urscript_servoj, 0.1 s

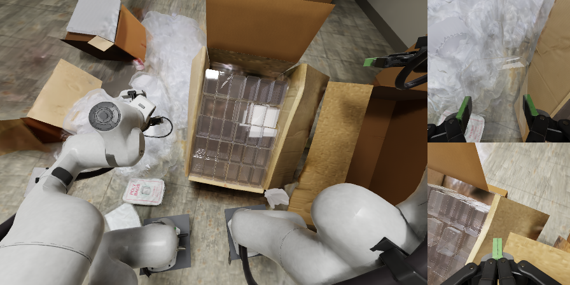R joints -7 -12 -42 -95 37 109 -66, 467 -600 809, 74 17 -65, 22 -98 0, 0. L joints -1 -35 0 -156 4 151 -9, 468 211 521, 50 2 -87, 11 -99 4, 73. Camera 74 -2 1110, 42 -10 -90, -12 -99 6
servoj([-0.1251, -0.2039, -0.7285, -1.6578, 0.6528, 1.8956, -1.1531]) # right
rq_move(255) # right
servoj([-0.0198, -0.6075, -0.0026, -2.7219, 0.0667, 2.6384, -0.1602]) # left
rq_move(49) # left

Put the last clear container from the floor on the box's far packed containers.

servoj([-0.1300, -0.4689, -0.0440, -2.5801, 0.0311, 2.6705, -0.1184]) # left
rq_move(161) # left
